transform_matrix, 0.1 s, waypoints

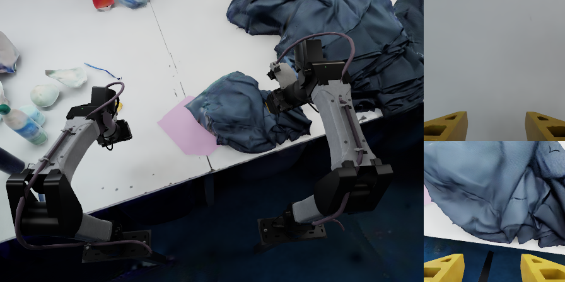R 331 -256 251, 38 19 -91, 36 -93 -4, 38. L 331 265 131, 31 9 -95, 25 -97 -1, 39. Camera -117 -21 890, 47 -3 -88, -9 -100 -1
right matrix: 0.851 0.364 0.379 0.331 0.315 -0.931 0.186 -0.256 0.420 -0.039 -0.907 0.251; gripper: 0.038
left matrix: 0.917 0.251 0.310 0.331 0.235 -0.968 0.089 0.265 0.322 -0.009 -0.947 0.131; gripper: 0.039

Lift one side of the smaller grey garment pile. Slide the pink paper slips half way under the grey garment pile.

right matrix: 0.835 0.353 0.421 0.324 0.310 -0.935 0.171 -0.260 0.454 -0.012 -0.891 0.265; gripper: 0.039
left matrix: 0.915 0.259 0.308 0.331 0.243 -0.966 0.091 0.265 0.321 -0.008 -0.947 0.131
